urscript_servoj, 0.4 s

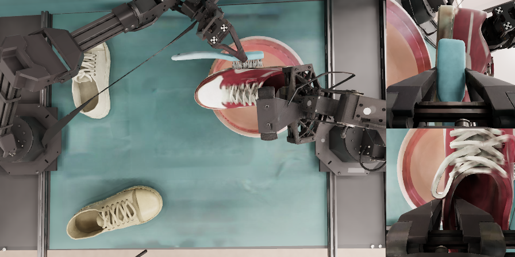R joints -12 -26 32 -7 67 -20, 86 -202 216, 18 25 -95, 97 13 22, 11. L joints 36 44 -29 -87 75 33, 190 -124 211, -64 -76 -10, -31 14 94, 30. Camera 4 -9 854, 3 0 -100, 0 -100 0
servoj([-0.2114, -0.4502, 0.5571, -0.1250, 1.1746, -0.3404]) # right
rq_move(215) # right
servoj([0.6247, 0.7662, -0.5147, -1.5206, 1.3084, 0.5837]) # left
rq_move(144) # left

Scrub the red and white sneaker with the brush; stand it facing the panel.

servoj([-0.2058, -0.4506, 0.5569, -0.1280, 1.1754, -0.3343]) # right
rq_move(255) # right
servoj([0.6313, 0.6159, -0.2294, -1.6109, 1.2624, 0.7631]) # left
rq_move(255) # left
